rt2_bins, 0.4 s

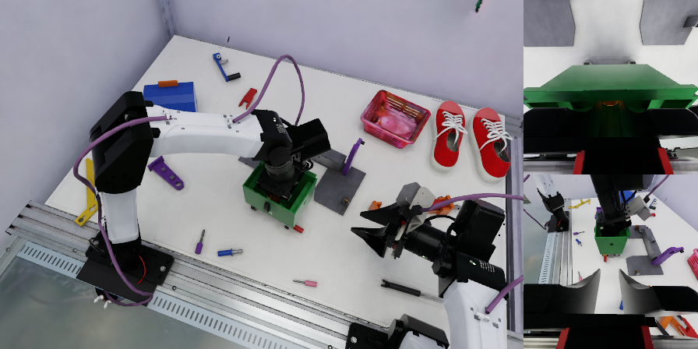R 185 -161 163, 26 95 -19, 96 -26 1, 38. L 231 25 72, 25 -7 -96, -22 -98 2, 30. Camera -153 -67 800, 50 17 -85, 33 -94 1

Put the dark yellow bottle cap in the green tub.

0 128 128 128 128 128 128 147 128 128 128 128 128 128 125
